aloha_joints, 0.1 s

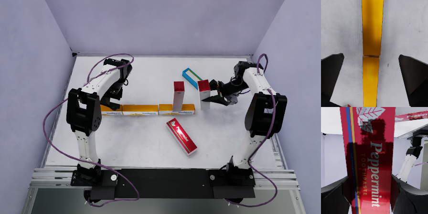R joints -7 111 89 -78 -48 74, 341 -198 185, -2 75 -67, -100 -7 -5, 52. L joints -17 115 97 -81 -26 -109, 355 246 119, -1 49 -87, 100 0 -1, 91. Camera -160 6 960, 49 1 -87, 0 -100 -1
[-0.301, 2.004, 1.691, -1.408, -0.450, -1.906, 0.99, -0.120, 1.932, 1.553, -1.355, -0.832, 1.299, 0.57]

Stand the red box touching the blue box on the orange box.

[-0.301, 2.004, 1.691, -1.408, -0.450, -1.906, 1.00, -0.052, 1.943, 1.448, -1.142, -1.039, 1.491, 0.49]
